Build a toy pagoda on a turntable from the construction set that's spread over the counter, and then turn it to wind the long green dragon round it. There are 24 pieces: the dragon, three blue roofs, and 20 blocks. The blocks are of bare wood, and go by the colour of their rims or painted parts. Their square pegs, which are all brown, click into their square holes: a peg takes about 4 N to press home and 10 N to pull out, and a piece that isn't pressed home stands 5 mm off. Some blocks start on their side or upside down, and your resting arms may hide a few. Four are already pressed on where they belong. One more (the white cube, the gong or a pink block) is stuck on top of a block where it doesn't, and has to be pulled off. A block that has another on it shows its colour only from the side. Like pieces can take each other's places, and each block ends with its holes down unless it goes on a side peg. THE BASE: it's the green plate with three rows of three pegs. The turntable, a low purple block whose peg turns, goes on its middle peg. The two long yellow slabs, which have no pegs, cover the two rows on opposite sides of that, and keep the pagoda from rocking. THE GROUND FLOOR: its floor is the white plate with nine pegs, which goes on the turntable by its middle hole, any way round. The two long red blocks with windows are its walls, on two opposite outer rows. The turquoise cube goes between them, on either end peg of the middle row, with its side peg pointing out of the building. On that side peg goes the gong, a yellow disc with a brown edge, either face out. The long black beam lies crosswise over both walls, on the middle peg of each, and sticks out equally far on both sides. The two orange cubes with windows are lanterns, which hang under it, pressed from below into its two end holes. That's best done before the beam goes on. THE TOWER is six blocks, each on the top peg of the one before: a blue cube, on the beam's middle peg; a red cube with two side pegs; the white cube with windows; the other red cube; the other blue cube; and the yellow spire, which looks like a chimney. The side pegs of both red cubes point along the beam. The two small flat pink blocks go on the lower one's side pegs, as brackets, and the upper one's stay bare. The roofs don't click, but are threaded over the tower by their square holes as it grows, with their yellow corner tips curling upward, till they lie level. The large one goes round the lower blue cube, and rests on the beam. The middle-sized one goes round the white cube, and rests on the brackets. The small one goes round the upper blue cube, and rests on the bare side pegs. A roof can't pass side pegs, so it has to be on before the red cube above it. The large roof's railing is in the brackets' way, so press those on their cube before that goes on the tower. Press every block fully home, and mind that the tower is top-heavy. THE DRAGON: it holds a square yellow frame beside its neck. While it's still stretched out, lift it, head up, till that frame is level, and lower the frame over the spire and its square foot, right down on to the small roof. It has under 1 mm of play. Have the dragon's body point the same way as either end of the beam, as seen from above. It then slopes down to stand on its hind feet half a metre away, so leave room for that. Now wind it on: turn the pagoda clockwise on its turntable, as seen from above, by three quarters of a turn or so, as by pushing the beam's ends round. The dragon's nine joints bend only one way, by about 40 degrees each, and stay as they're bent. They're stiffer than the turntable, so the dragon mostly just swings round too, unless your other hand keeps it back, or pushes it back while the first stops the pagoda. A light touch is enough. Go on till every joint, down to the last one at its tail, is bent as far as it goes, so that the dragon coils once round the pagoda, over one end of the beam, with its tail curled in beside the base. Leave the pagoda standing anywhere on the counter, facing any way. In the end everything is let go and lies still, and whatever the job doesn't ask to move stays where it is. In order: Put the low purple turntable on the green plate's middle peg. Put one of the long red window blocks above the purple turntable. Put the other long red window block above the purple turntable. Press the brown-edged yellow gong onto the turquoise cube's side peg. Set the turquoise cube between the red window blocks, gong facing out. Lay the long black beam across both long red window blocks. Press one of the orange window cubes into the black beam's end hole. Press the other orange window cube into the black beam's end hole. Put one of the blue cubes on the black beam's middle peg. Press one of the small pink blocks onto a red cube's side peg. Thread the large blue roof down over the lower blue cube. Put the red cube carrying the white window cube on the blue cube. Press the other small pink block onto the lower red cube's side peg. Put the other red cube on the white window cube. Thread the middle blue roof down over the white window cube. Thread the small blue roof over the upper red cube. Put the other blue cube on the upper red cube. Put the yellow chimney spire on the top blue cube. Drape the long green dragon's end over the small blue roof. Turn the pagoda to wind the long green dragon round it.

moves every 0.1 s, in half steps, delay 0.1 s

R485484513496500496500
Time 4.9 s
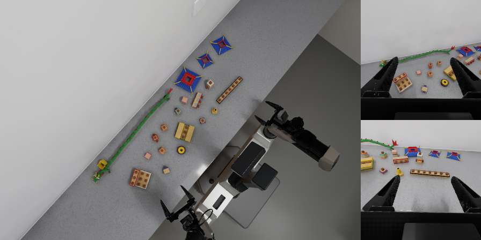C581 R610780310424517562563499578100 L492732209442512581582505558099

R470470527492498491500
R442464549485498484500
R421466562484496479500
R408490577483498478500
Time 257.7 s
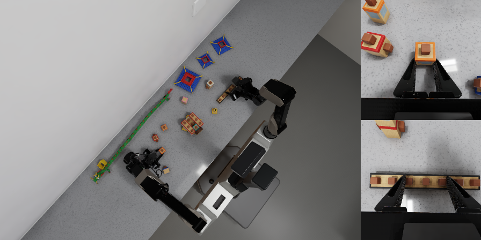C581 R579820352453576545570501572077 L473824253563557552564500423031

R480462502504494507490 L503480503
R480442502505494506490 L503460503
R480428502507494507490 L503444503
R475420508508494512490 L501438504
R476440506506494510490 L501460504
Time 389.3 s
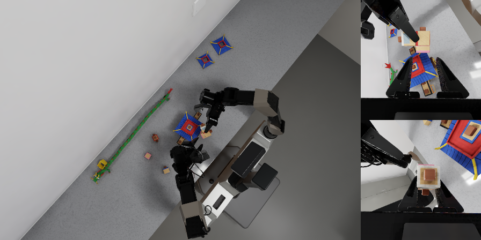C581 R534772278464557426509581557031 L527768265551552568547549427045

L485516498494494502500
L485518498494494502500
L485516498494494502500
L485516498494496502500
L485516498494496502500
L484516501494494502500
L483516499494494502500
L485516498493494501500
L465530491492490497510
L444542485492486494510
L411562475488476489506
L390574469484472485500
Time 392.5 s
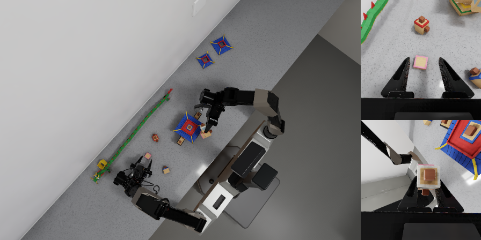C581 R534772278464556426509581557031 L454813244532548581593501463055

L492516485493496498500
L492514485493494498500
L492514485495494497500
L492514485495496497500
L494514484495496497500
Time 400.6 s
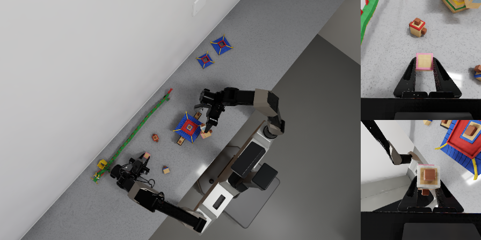C581 R534772278464556426509581557031 L454814248545550574585500448031

L494514487496496498490
L494514487494498500490
L495512486493498498490
L495512486495496497490
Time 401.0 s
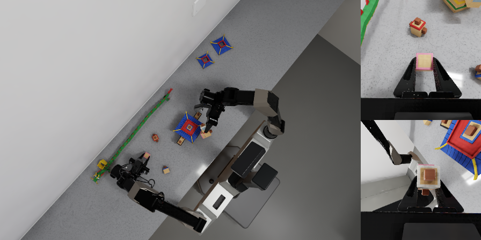C581 R534772278464556426509581557031 L454814248545550574585500448031

R491502505496506496490 L495512486495496497490
R482502510491510492490 L495514486493498498490
R477504513489512491490 L516500494495492507490
R475506517489514491490 L540488502499484514490
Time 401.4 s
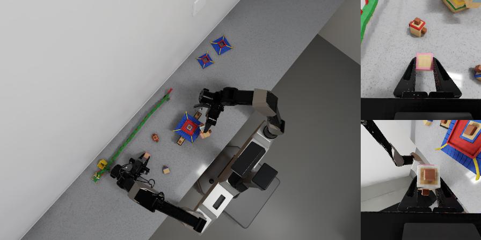C581 R532772279463554425517584552031 L453815248542550575587501450031

R476504516491512492490 L577460514505480527490
R476502516491512492490 L599436524509478537490
R475502517489512491490 L619422528513474545490
R473502518489514494490 L633414532517472549490
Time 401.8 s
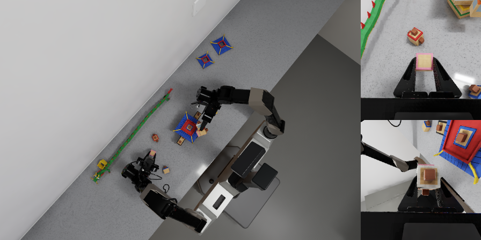C581 R527773281461551424527586544031 L466809253520554582591520465031

R473502518489514494490 L638412535518474548490
R472502517489514494490 L640416534517480544490
R469502517490516495490 L623430533513484539490
R468504515493516498490 L610442533511484533490
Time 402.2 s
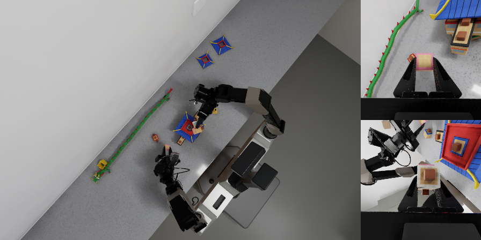C581 R522773284455547424536587534031 L488794261487546588585551486031

R469504517496516498490 L611446541511484533490
R471506518496518496490 L616446546511484536490
R472508522499520496490 L620448557509484535490
R474510525499518496490 L619450565509484535490
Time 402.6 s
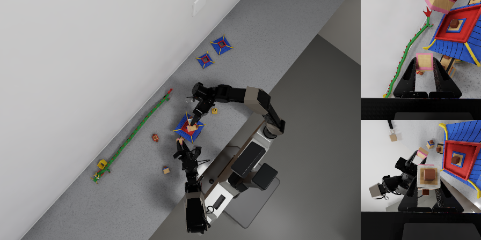C581 R516773287447546429541587526031 L506781269462531587570571505031

R479508527497518497490 L602466564505486530490
R480508529499520499490 L586482560503490524490
R491506516500512497490 L560492556500488521490
R498500507 L545498554499488520490
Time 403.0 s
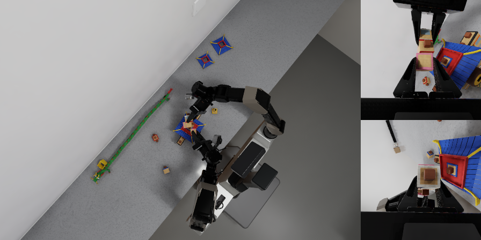C581 R512776291441547434546586520031 L522771281449517585555582517031

R500496503 L528504550498490515490
R498496504 L517510546498490513490
R500498503 L496518538497490511490
L484524530497490508490
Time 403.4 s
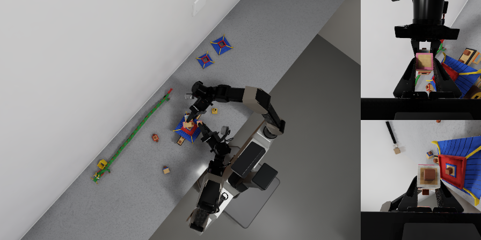C581 R512775291441547434546586520031 L528767290445510583548585521031

L468532515494492505490
R500498503 L457534503494492502490
R500498503 L460528498494492502490
L472522496493492504490
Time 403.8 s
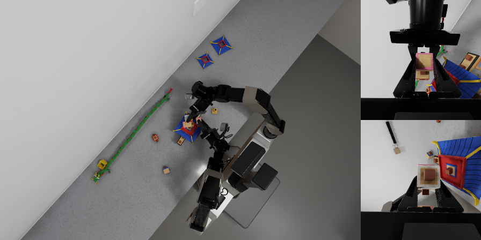C581 R512775291441547434546586520031 L525769292444509583546586522031

L482518498494494502490
L482518498494494502490
L482518498494494502490
L482518498494494502490
L482518498494494502490
L482518498494494502490
L486516496494496502490
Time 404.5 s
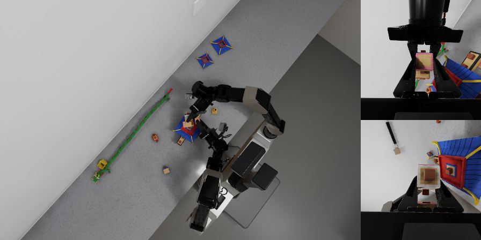C581 R512775291441547434546586520031 L524770292444509582546586522031

L492510497
L496506498
L497504500
L497504500
L497502500
L496502498
L496502498
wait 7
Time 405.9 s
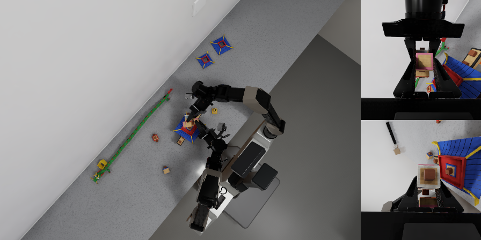C581 R512775291441547435546586520031 L523771292443510581545587521031

hold
L507492505
L515484508501504499490
L513480512504506499490
L509482513504506499490
L507486507
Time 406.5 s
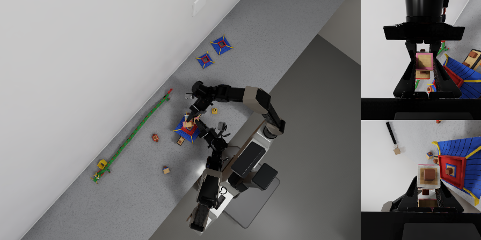C581 R512775291441547435546586520031 L524770294444510582545587520031

L505492503
L504496502
L504496502
L504496502
L504496502
L504496502
L503496500
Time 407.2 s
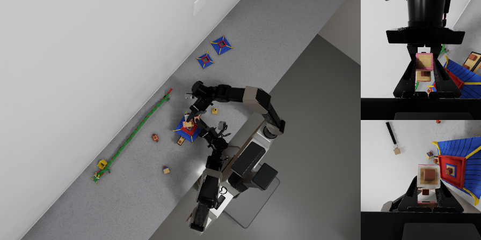C581 R512775291441547435546586520031 L524769294444510582545587520031

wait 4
L497504500507500499490
L493508501514500498490
L493512501509498498490
L496520501
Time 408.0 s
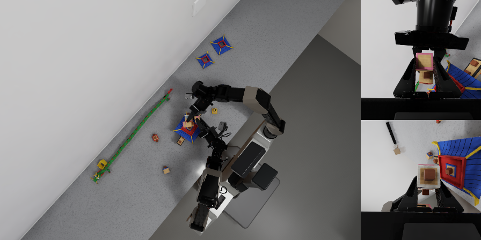C581 R512775291441547435546586520031 L524768294445504583547584527031

L496512501
L497506500
L497506500
L497506500
L497506500
L497506500
L497506500
L497504500
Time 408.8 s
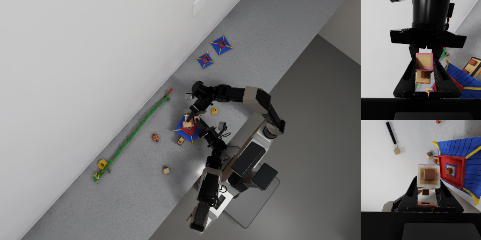C581 R512775291441547435546586520031 L524769294445505583547584526031

L497502500
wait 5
L492506500497500503490
L486508499494500502490
L483510499
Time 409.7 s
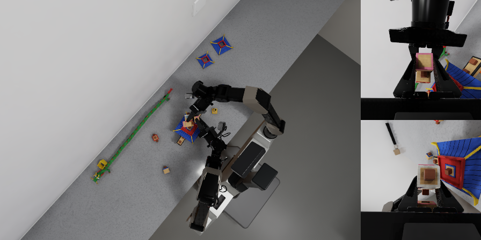C581 R512775292440547435547586520031 L523770294445506583546585525031

L483510499
L483504499
L480500499
L484502501
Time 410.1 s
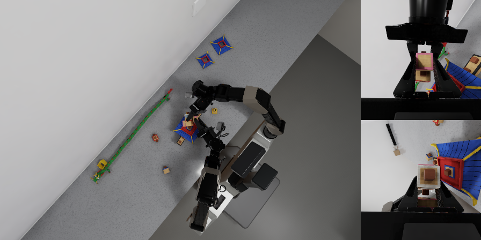C581 R512775292440547436546586520031 L522770295446506584546585524031

L489506502
L490506498
L492510494
L491506492
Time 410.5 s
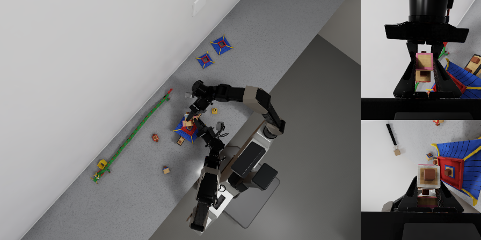C581 R512775292440547435546587520031 L522770295446506584546585524031

L489502491
L490502495
L492502500
L492504500
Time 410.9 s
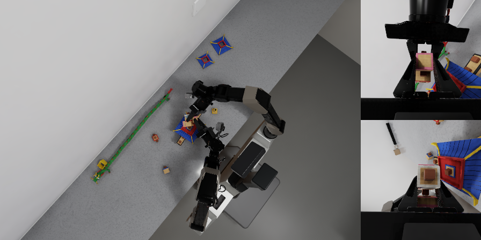C581 R512775292440547435546586520031 L522771294446506584546585524031

L490504498
L490504498
L492502500
L492502500
L490504498
L490504498
L490504498
L492502500
L492502500
L490504498
L490504498
L490504498
L492502494501496501490
L494502490503494500490
L492504488
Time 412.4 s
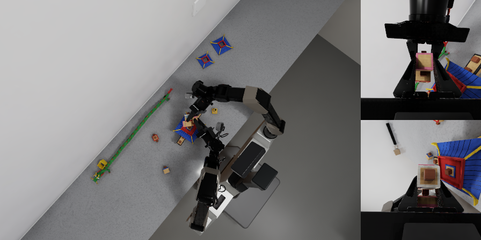C581 R512775291440547435546586520031 L522770294446505584547585525031

L492502488
L492500494
R500500503 L490498498
R500500506 L491502502
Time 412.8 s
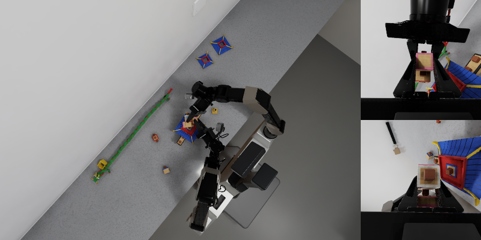C581 R512775291441547435546586520031 L522770294445505584547585526031

R500500503 L493504504
L493506498
L496510493
L495506494
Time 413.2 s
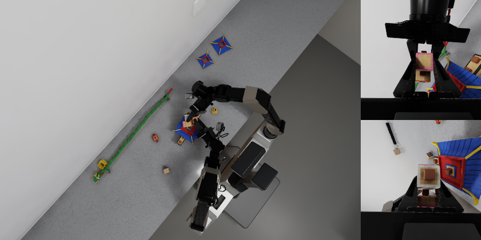C581 R512775291440547435546586520031 L522770294445504584547585526031

L492504494
L493502495
L493502495
L493504495
L493504495
L493504495
L493502495
L493504495
L493504495
L493502495
L493502495
L493502495
L493502495
L493502495
R504496496 L480512496491496502490
R508492491499498501490 L469520495487494503490
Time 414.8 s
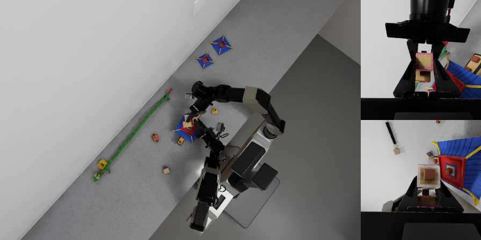C581 R512776291441547435546586520031 L522771293445505583546585525031

R509486486 L459524493484492503490
R514478482497496503490 L449532494481490503490
R514476482496496504490 L452528494487494503490
R515474484494496502490 L455524495491496505490
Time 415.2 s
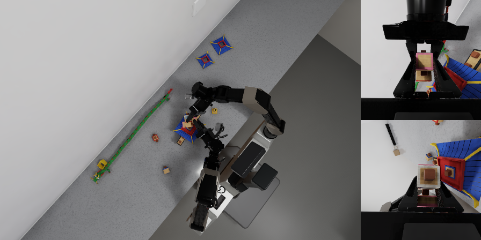C581 R511776291439547436546586520031 L521772294447509585547586519031

R516476485496494501490 L456524493490486504490
R516476485496494501490 L455524492486476502490
R517476483494494500490 L456526493489480502490
R517476483494494500490 L458526492493488504490
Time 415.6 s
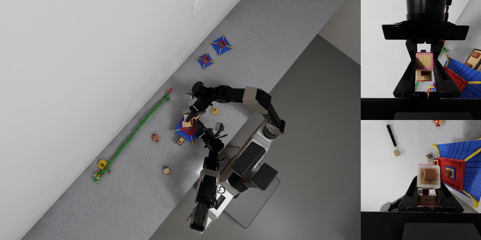C581 R511776291439547436546587520031 L521771294446511583546587519031

R511488488497496500490 L479510497500498503490
R503498495500500500490 L500496503503506500490
R502500496 L503494503503504500490
R500500494 L504492504504504499490
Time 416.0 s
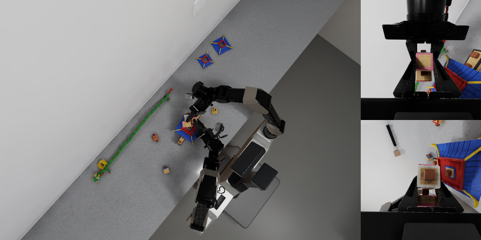C581 R512776291439547437546586520031 L521771294448510585547586519031

R502500493 L504494504
R502500493 L504494504
R502500493 L504494504
R502500493 L504494504
R500500492 L504494504
R500500494 L504494504
L504494504
L503496503
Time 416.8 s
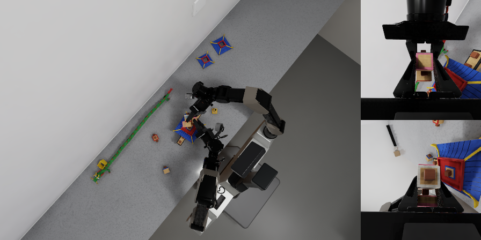C581 R512776291439547437546587520031 L521771294448510585547586519031

R502500496
R502500496
R502502496 L501496501
R502502496 L501498501
R500502494
R500502494
R500502494
R500502494
R500502494
R502502496 L506496495
R500502497 L513496488
R500502497 L514496480503502500490
L514498474504502502490
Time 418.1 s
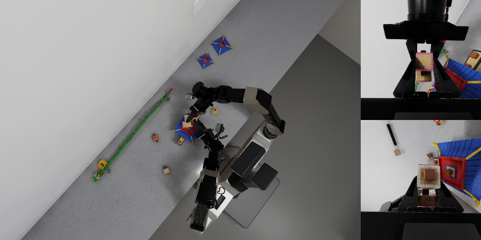C581 R512776290440547435545587520031 L522771292448508585547586520031

R498504504 L511500482
R498504510 L509500492
R498504513 L506500495
R498502513 L507500496
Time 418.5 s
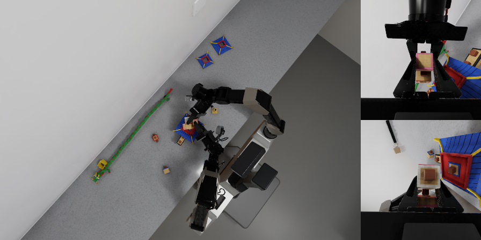C581 R512776288441546434545587520031 L522771291449507586547586521031

R498502513 L507500496
R496502514 L507500496
R496504514 L507500496
R498504513 L507500496
R498504513 L507500496
R498504513 L507500496
R496502514 L506500498
R496502514 L504500499
R496504514 L504498499
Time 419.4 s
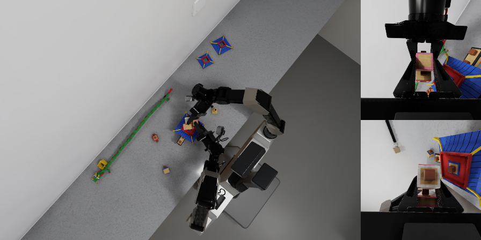C581 R513776288441546434546587520031 L522771290448507585547586521031

R496504514 L504498499
R496504514
R496504514
R496504514
R496504514
R496504514503504500507
R495504512
R495504510503504500500
R495504512
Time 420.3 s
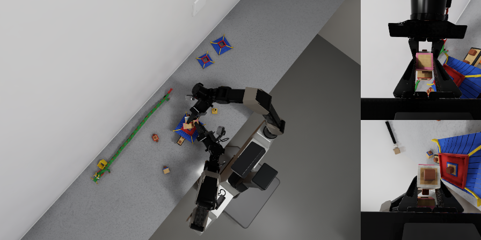C581 R512776289441547435546586520031 L523771290449507586547586521031

R495502510
R497502508
R497502505
R497502505
R497502505
R497502505
R495502507
R495502507
R497502505
R497502505
R497502505
R497502505
R497502505
R497502505
R497502505
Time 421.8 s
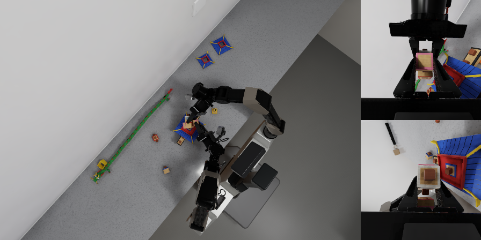C581 R512776290440547435547586520032 L523771290449507586547586521031

R498502504
hold
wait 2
R499500501501500501490 L502504496497498500490
L505508490496494498490
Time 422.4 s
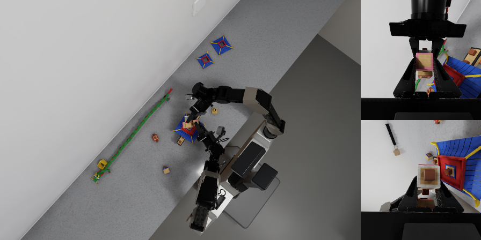C581 R512776290440547436546586520031 L523771290448507585546586521031

L506506492
L507500496
hold
hold
